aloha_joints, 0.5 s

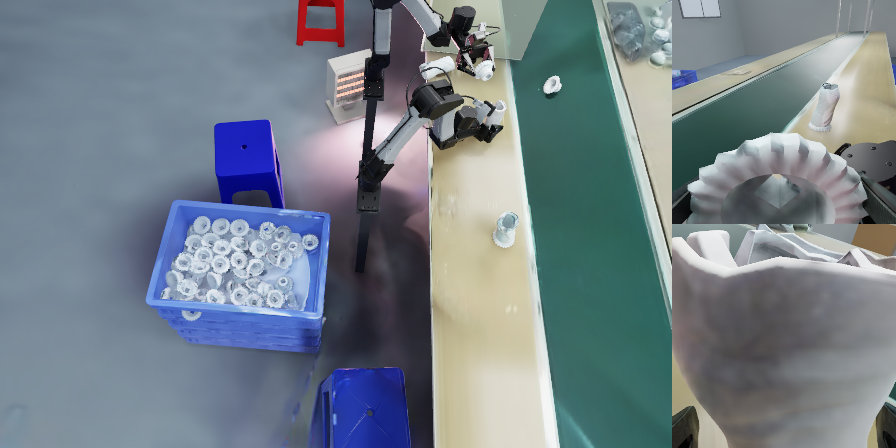R joints 33 128 47 67 0 -11, 429 36 45, 81 54 -23, 58 -79 19, 87. L joints -2 86 37 49 64 0, 350 87 239, 41 -91 0, -91 -41 1, 69. Camera -53 -1111 1389, -3 46 -89, 100 7 0
[-0.033, 1.503, 0.639, 0.860, 1.120, -0.001, 0.71, 0.584, 2.232, 0.819, 1.176, -0.004, -0.194, 0.88]

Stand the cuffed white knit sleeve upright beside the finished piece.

[-0.033, 1.503, 0.639, 0.860, 1.120, -0.001, 0.29, 0.579, 2.243, 0.848, 1.167, -0.012, -0.190, 0.47]
